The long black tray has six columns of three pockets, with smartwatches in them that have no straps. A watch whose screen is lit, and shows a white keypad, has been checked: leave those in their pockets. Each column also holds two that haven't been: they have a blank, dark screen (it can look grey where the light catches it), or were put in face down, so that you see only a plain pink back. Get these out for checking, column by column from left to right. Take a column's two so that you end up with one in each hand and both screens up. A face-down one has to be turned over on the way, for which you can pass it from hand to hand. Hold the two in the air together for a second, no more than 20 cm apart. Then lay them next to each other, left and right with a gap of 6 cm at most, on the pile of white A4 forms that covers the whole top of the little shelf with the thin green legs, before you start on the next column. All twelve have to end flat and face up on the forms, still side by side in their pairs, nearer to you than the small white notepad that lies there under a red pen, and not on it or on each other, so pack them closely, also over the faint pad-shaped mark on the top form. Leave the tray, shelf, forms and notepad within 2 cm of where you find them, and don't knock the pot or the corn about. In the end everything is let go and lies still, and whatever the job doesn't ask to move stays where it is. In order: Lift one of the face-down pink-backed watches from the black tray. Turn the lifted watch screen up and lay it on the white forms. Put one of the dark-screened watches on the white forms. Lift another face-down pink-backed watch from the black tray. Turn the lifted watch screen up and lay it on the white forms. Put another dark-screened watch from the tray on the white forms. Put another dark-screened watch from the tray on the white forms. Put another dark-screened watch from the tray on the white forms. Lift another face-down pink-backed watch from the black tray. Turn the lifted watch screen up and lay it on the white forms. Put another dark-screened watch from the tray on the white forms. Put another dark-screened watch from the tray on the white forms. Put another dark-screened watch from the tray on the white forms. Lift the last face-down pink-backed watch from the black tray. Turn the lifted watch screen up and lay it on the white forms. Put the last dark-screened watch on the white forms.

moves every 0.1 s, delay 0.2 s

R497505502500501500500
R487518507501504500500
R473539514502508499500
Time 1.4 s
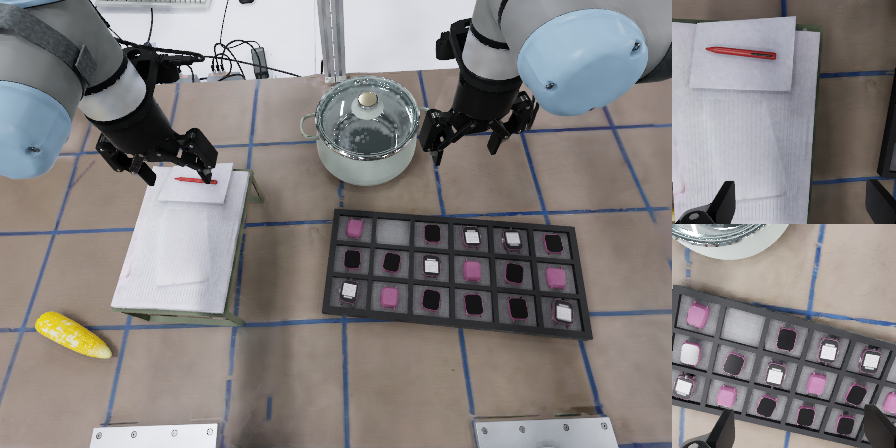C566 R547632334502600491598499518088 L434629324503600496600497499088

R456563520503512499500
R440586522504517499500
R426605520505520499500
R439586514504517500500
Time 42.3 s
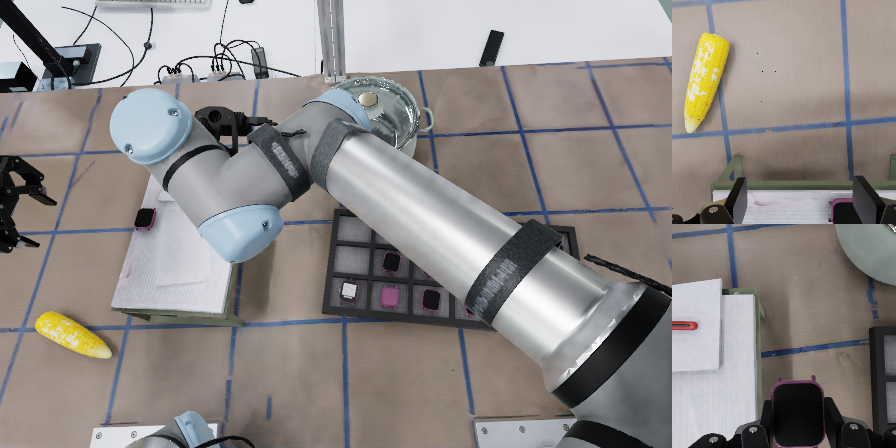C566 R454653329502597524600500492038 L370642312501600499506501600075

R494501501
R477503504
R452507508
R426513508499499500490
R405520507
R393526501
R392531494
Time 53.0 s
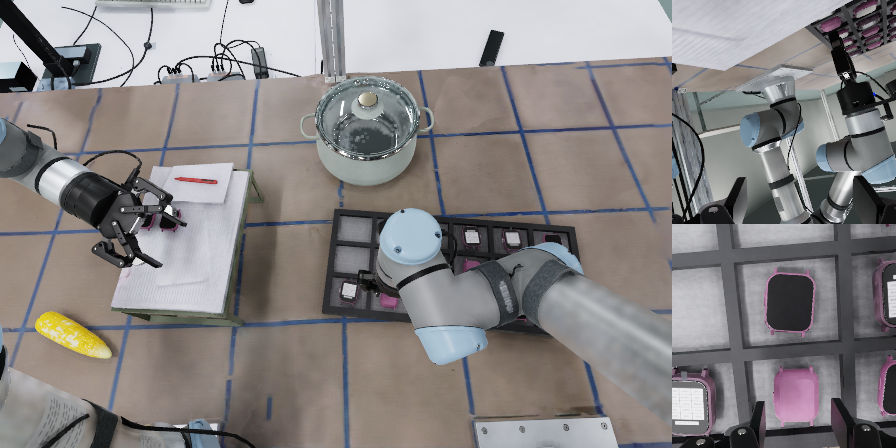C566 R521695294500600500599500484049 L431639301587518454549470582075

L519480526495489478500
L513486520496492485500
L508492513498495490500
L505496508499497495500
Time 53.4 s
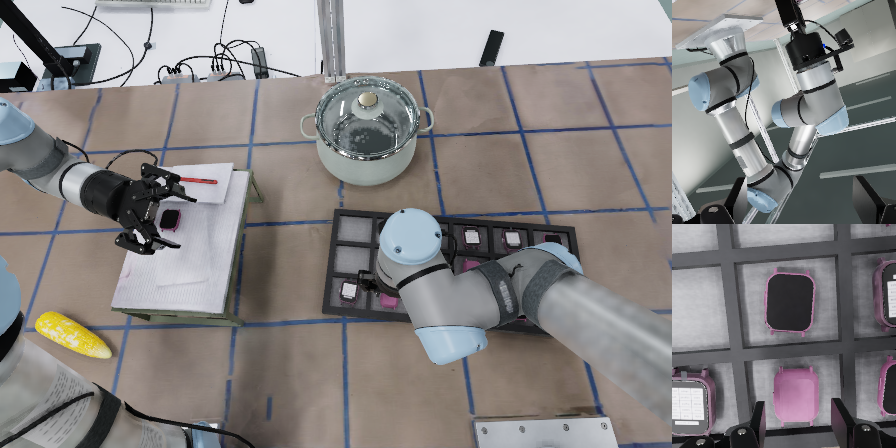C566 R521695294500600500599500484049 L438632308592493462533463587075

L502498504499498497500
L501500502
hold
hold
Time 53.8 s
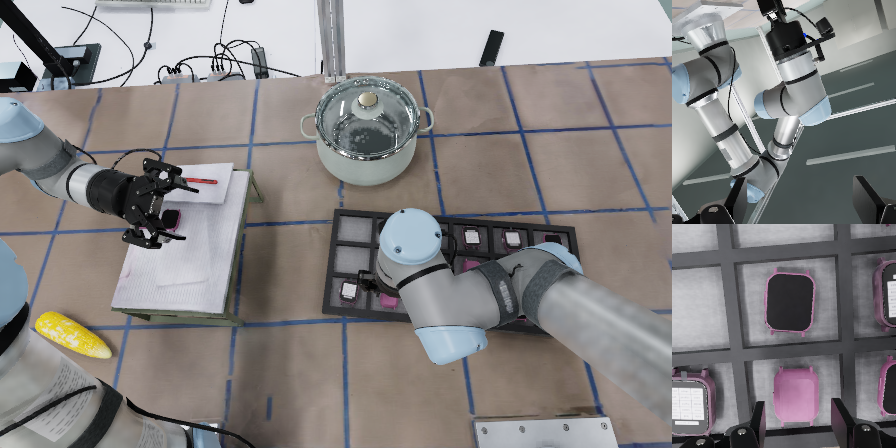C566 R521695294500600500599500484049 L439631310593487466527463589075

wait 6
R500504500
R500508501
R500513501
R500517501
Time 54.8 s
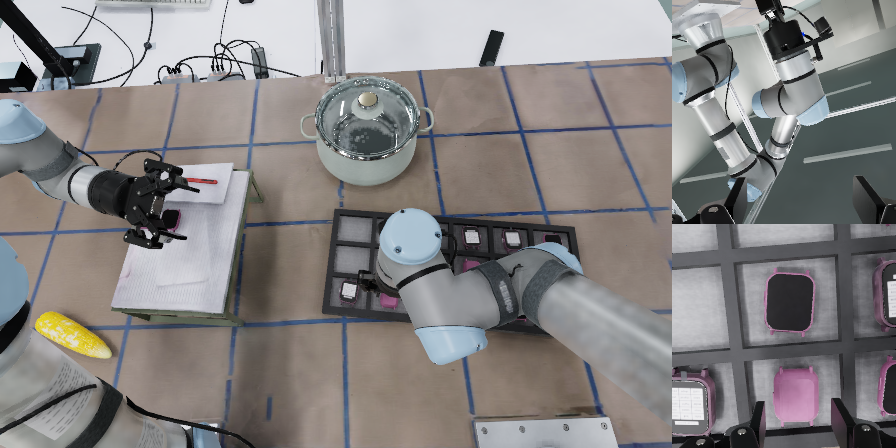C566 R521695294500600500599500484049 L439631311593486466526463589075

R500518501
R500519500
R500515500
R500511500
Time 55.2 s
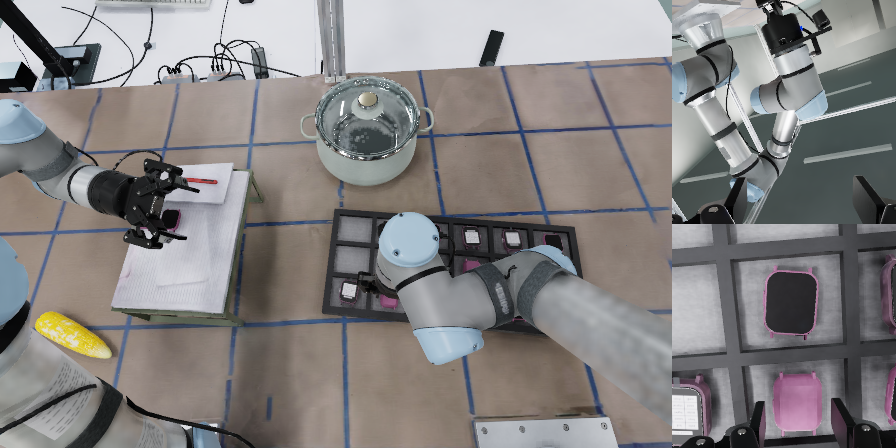C566 R521699294500600500599500484049 L439631310593486466527463589075

R500506500
R500504500
R500502500500500500470
R501501500500500500470
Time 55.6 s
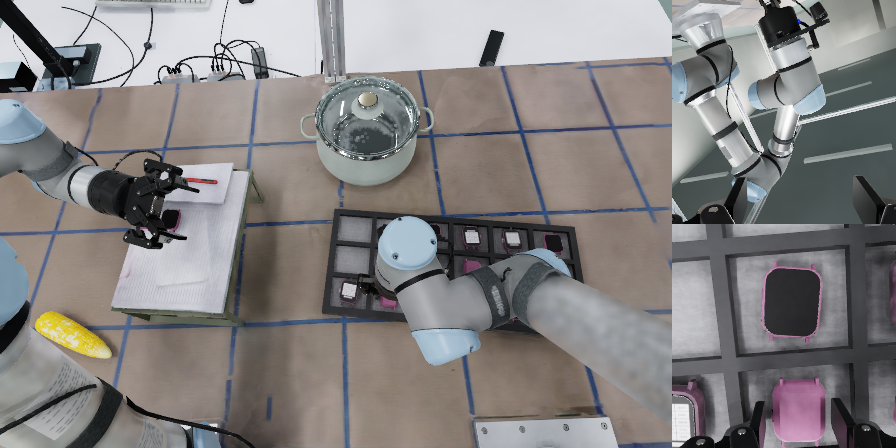C566 R521702294500600500599500484049 L439631310593486466527463589075

R501500500500500500470
hold
R500499501500500500481
R500499501500500500481
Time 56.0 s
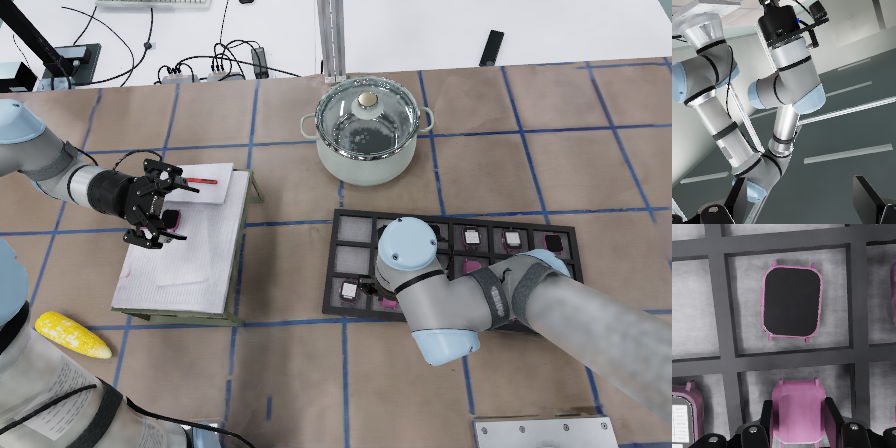C566 R521702294500600500599500484038 L439631310593486466527463589075

R500491501500500500481
R500484500
R498475501
R496469501
R486457503504499507490
R477446505507498514490
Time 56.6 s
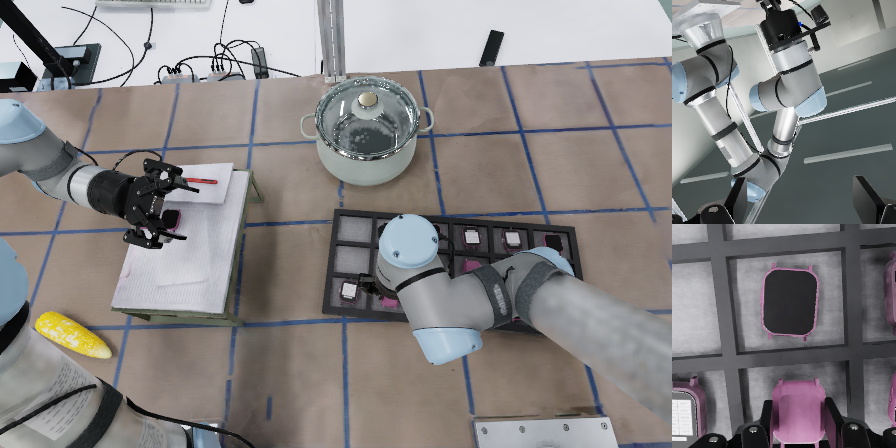C566 R521699294500600499599500484038 L439631310593486466527463589075

R465440507511498521490
R457436509513497525490
R450437509514497528490
R445438510514496529490
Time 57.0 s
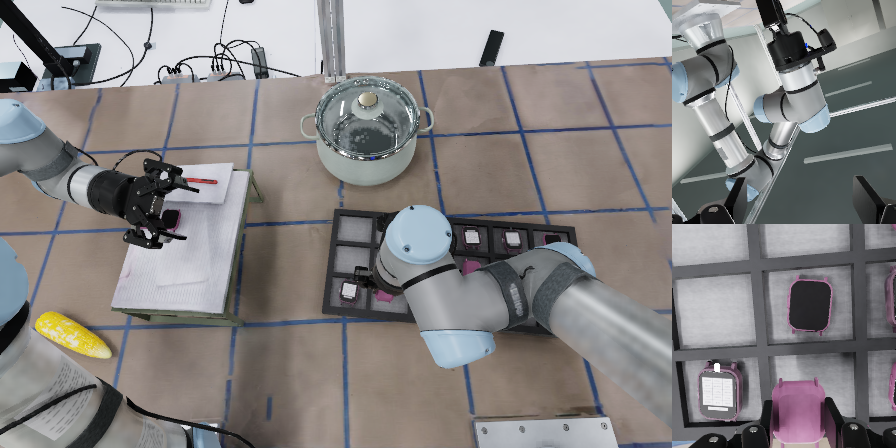C566 R516688296491599504598510485038 L439631310593486466527463589075

R442439511515496530490
R440440511515496530490
R438442511515496530490
R437443511515496530490
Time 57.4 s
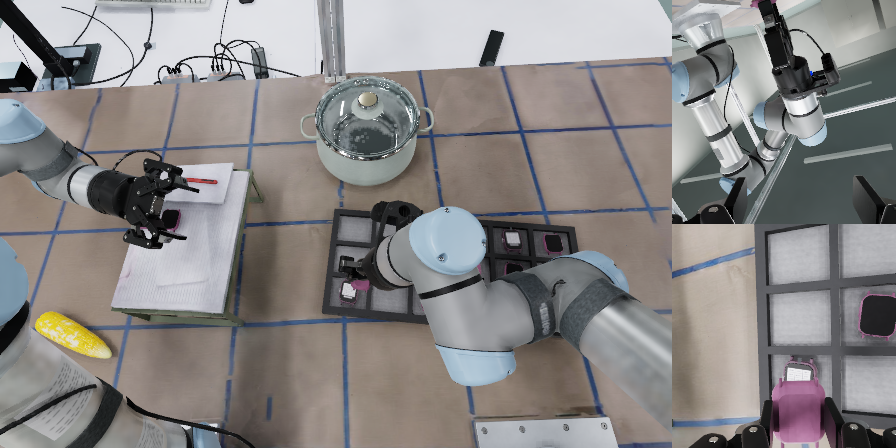C566 R504673298467593515593534490038 L439631310593486466527463589075

R436444511515496530490
R435445510515496530490
R434447510514496530490
R433448510514496531490
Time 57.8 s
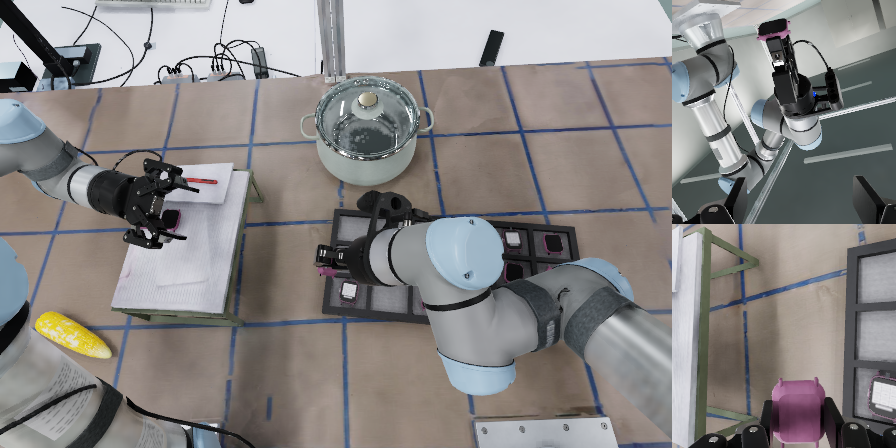C566 R489659301445580525582557499038 L439631310593486466527463589075

R433449510514495531490
R433448510515495531490
R433449510515495530490
R433449509515495530490
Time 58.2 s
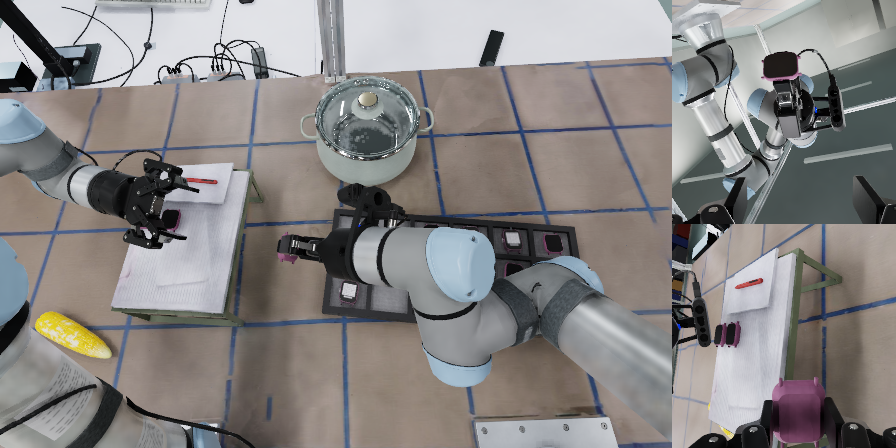C566 R473647304426560531565576509038 L439631310593486466527463589075

R435452509514496529490
R438455508513496528490
R448463506511496523490
R456470504509497520490
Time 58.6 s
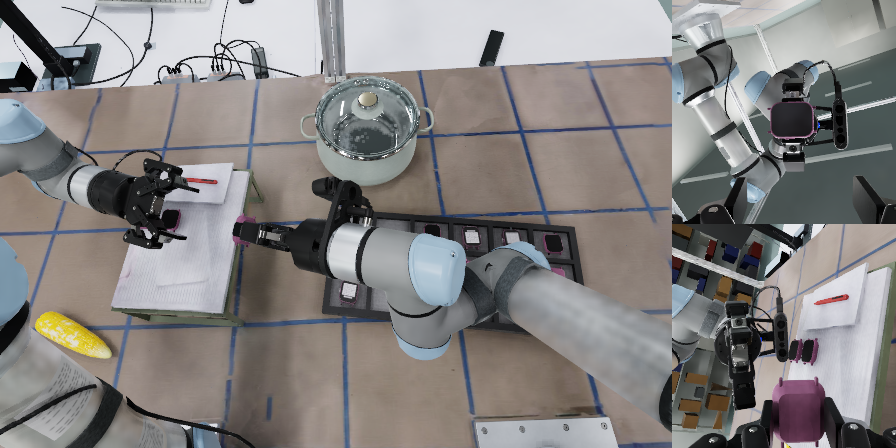C566 R457635307413535535544587521038 L439631310593486466527463589075

R470480502506498513490
R481488501504498508490
R489493500502499505490
R495497500
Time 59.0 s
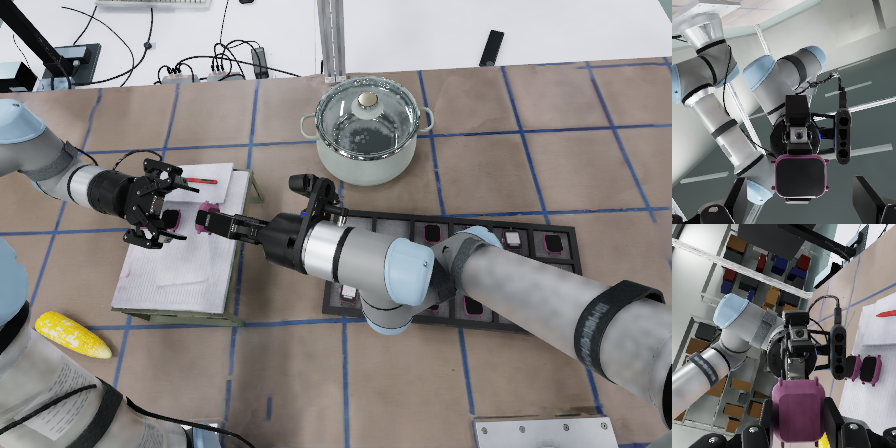C566 R446627309408517534528591529038 L439631310593486466527463589075

R497498499
R498499499
hold
hold
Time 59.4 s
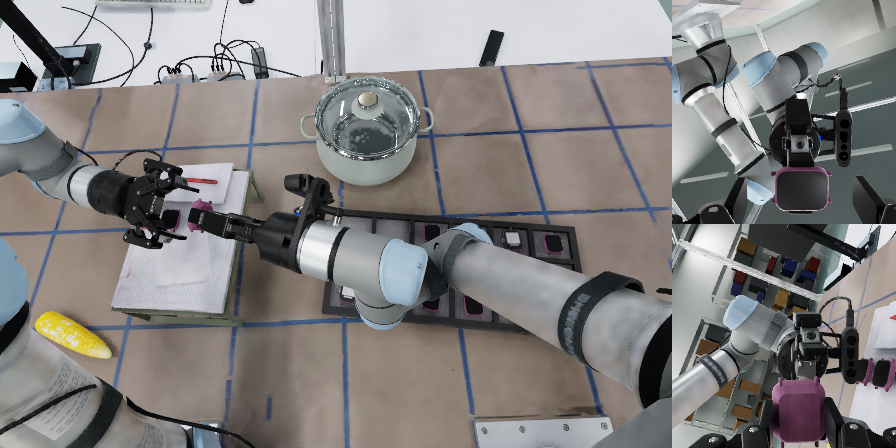C566 R444626309407514534525592530038 L439631310593486466527463589075

hold
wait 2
L506495497500500500491
L511490494500501501491
L516486491500501501491
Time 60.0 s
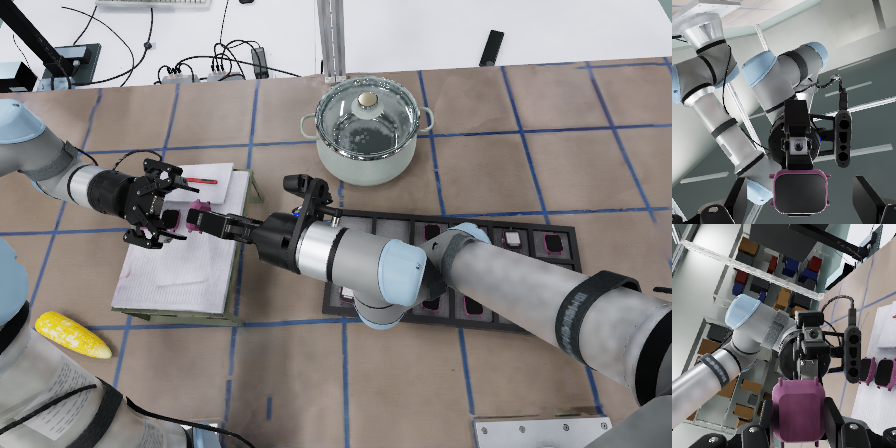C566 R444626309407513534524592531038 L439631310593486466527463589075

L519483489
L517485490
L515487491
L511490493
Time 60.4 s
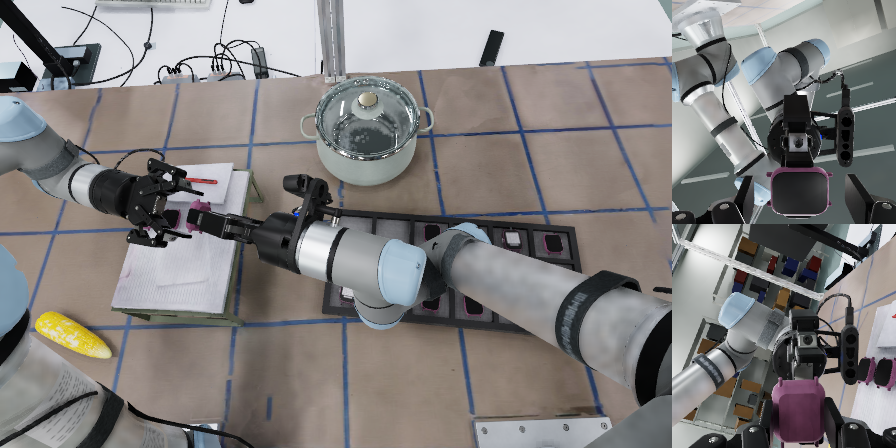C566 R444626309407514534525592530038 L442628309593486466527463589066

L507493495
L505495497
L503497498
L502498499500500500460
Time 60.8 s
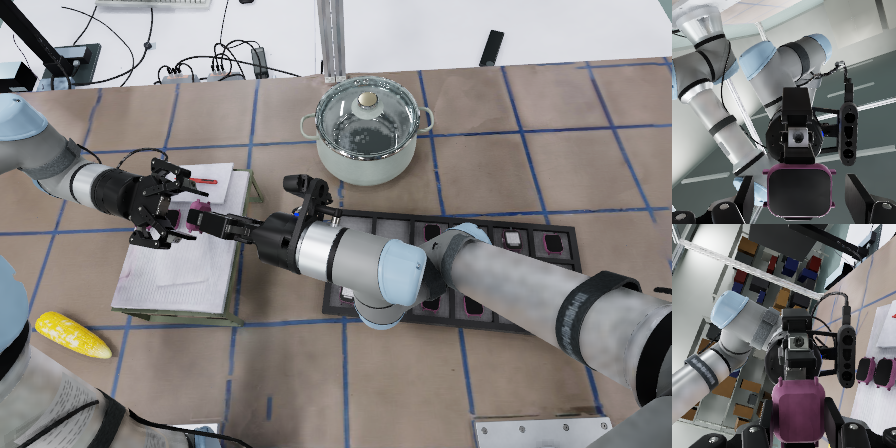C566 R444626309407514534525592530038 L445626307593487466528463589066

L501499500500500500460
L500499500500500500460
hold
L500500500500500500469
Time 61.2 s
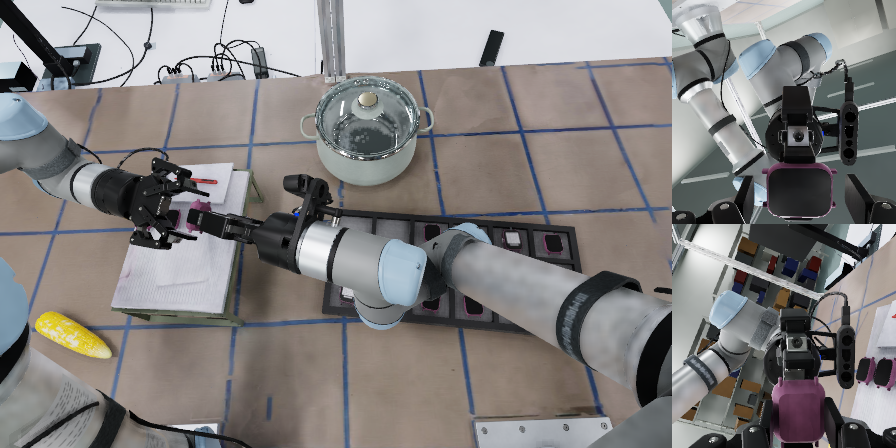C566 R444626309407514534525592530038 L446626307593487466528463589058

L499500500500500500469
L499500500500500500469
hold
hold
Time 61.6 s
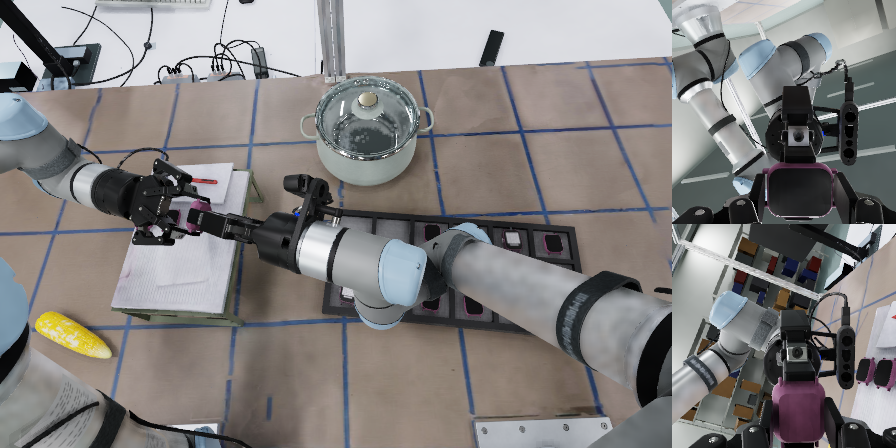C566 R444626309407514534525592530038 L446626307593487466528463589051

hold
R500500500500500500514
R500500500500500500512
R500500500500500500512
R500500500500500500512
R500500500500500500509
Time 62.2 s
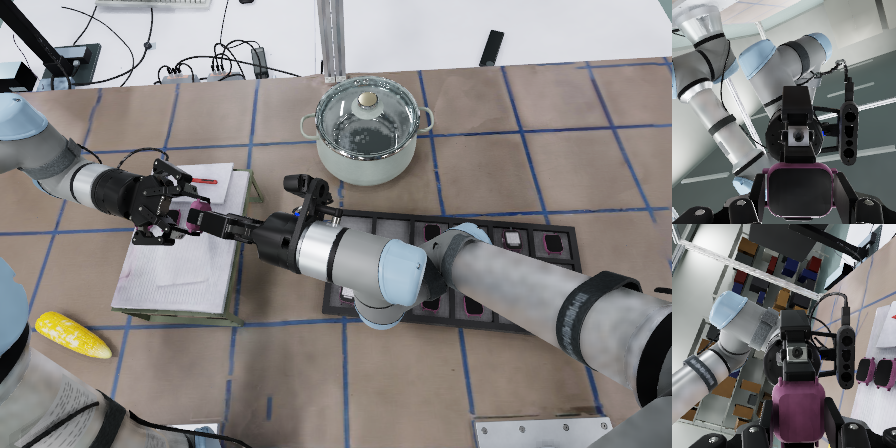C566 R444626309407514534525592530039 L446626307593487466528463589051

hold
R504500498 L497501502
R508499497 L493501503
R510499496 L493501503
R511498496 L493502503
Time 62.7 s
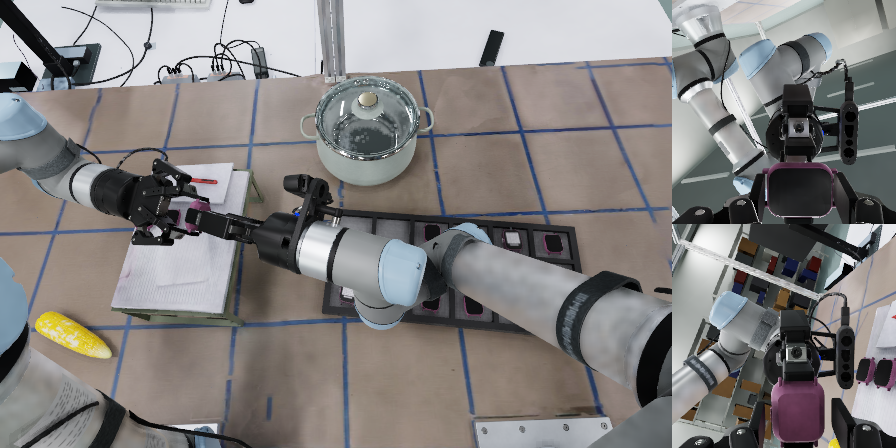C566 R444626309407514534525592530049 L445625307593487466528463589051

R513499496498501495500 L493502503500498506490
R515500496495502490500 L493503503500496513490
R517503497492503484500 L493504503501494521490
R519504497489504480500 L494503504501492526490
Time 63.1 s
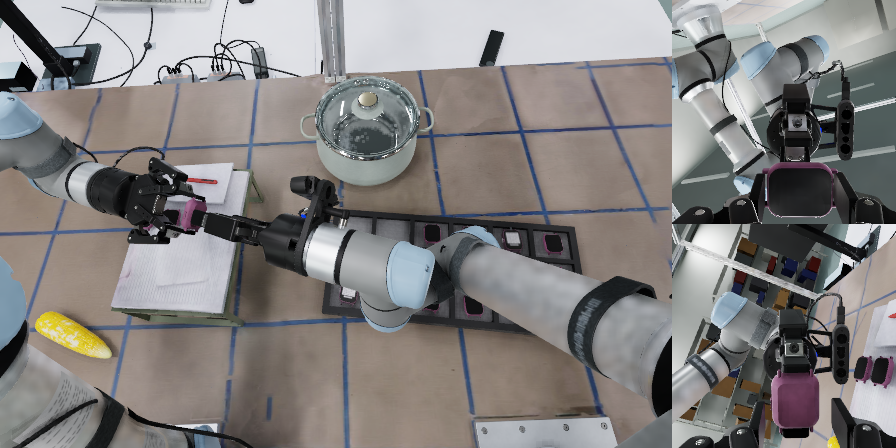C566 R447625308407515534526592530049 L444626308593488466528464589051

R520506498487504477500 L493504504501491529490
R520507498486504475500 L493504504501490530490
R521508497486504474500 L493504504501490531490
R520508497486504473500 L492503504501490531490
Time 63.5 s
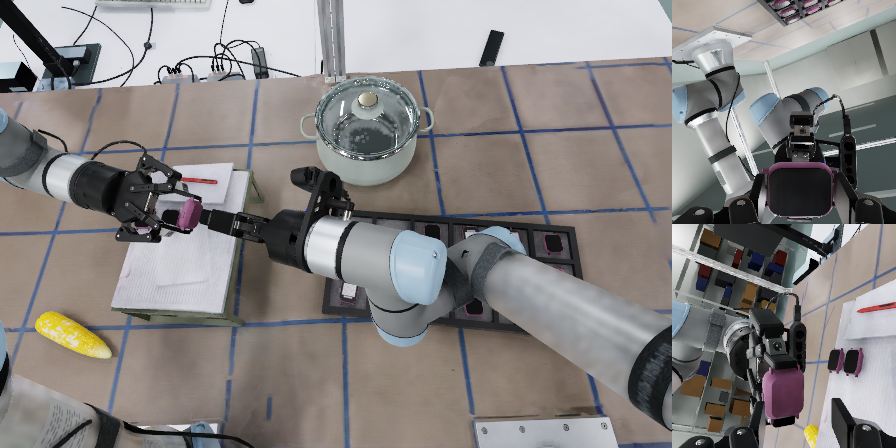C566 R451626308412531535540589521049 L442627308595507471530469590051

R521508497486505473500 L492503505501490531490
R521508498486505473500 L492503505501490531490
R521508498486505473500 L491503504500490531490
R521508498486505473500 L492503504500490531490
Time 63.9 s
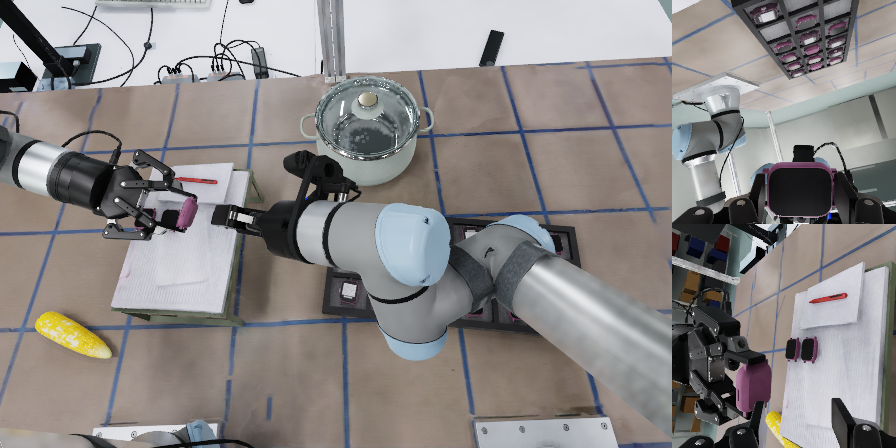C566 R456628307422554533559580509049 L440627309592532478530476592051

R521508499486504473500 L492503504500490531490
R520508499486504473500 L492503504501491532490
R520508499486504474500 L492503504501491531490
R519508499486504475500 L492503504501491530490
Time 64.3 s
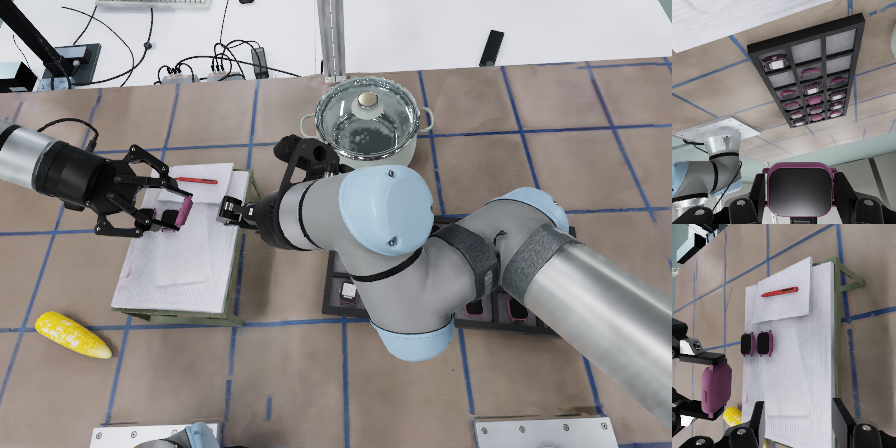C566 R460631307438573529576565498049 L438628310582555485528484595051

R516507499489504480500 L493502503501493524490
R514507500490504481500 L494502503501493522490
R513507500491503483500 L494502503501494521490
R512506500491503484500 L494502502501494520490
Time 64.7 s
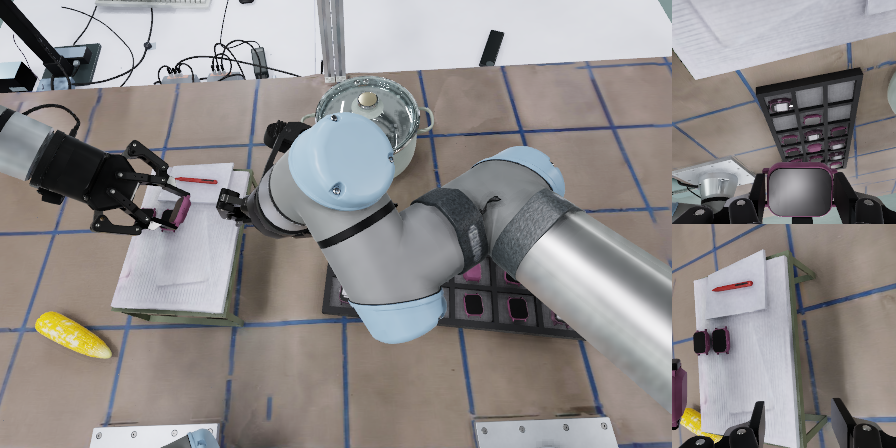C566 R465632307455587522587548489049 L436629311567573491524490596051

R511506500491503484500 L494502502501494520490
R511506500492503485500 L495502502501494520490
R510505501492502486500 L495502502501494519490
R508504501494502489500 L496501502500495516490
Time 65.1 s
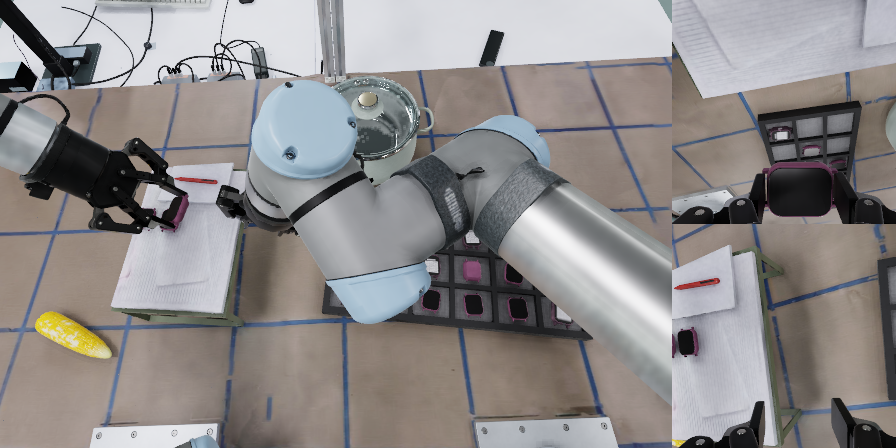C566 R468634307468593516592534483049 L434629311554584494521493598051

R507504501495502490500 L496501502500496515490
R506504500495502491500 L496501502500496514490
R506504500495501491500 L496501502500496514490
R506504500495501492500 L496501502501496514490
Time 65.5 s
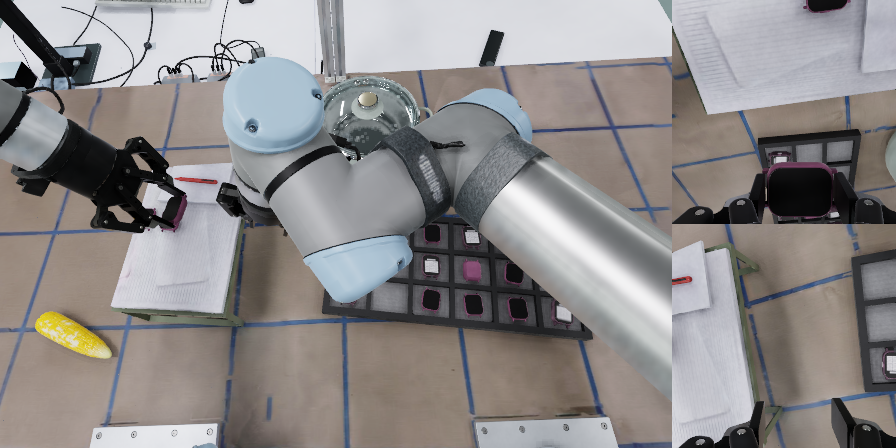C566 R470635308478597511595524480049 L433630312542591496517496598051

R505503500496501493500 L497500501501497511490
R504503500497501494500 L497500501501497511490
R504502500497501494500 L497500501501497511490
R504502500497501494500 L497501501500497512490
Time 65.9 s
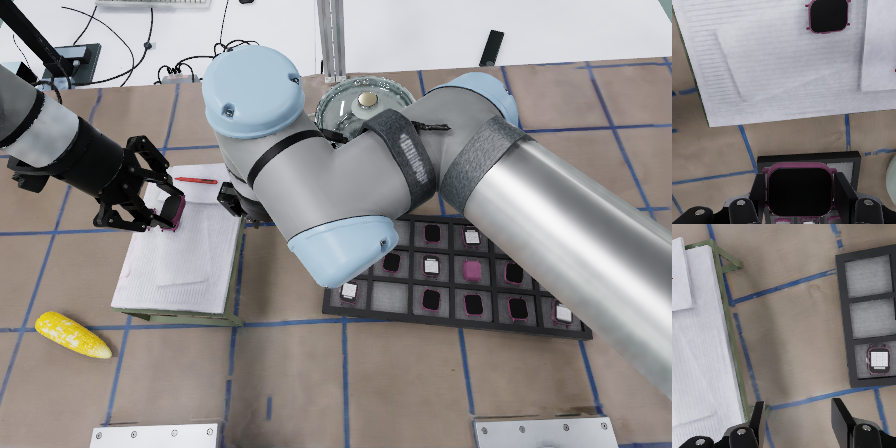C566 R471635308485599508596517478049 L432630312532595498515497599051

R504502501497501494500 L497501502500496512490
R504503501497501494500 L497501502500496512490
R504503501497501494500 L497501502500496513490
R504503500497501494500 L497501502500497513490
